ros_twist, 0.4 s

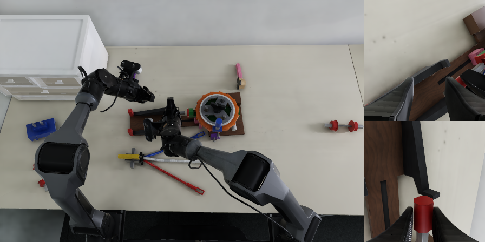R 374 85 87, 69 7 -72, 72 3 70, 17. L 418 169 153, 25 -46 -85, -45 -83 32, 30. Camera -11 4 989, 37 5 -93, 2 -100 -4

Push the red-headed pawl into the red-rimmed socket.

right_twist: {linear: {x: 0.000, y: 0.000, z: 0.000}, angular: {x: 0.00, y: 0.00, z: 0.00}}
right_gripper: {position: 0.000}
left_twist: {linear: {x: -0.001, y: 0.000, z: 0.000}, angular: {x: -0.01, y: 0.00, z: 0.00}}
left_gripper: {position: 0.029}
